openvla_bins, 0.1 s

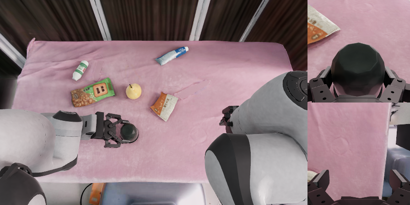R 206 106 552, 1 37 93, 2 93 -37, 85. L -113 125 813, 83 17 53, 5 93 -37, 68. Camera 851, -1 -38 -93

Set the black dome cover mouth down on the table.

115 128 137 128 124 129 255 115 128 122 128 128 128 165
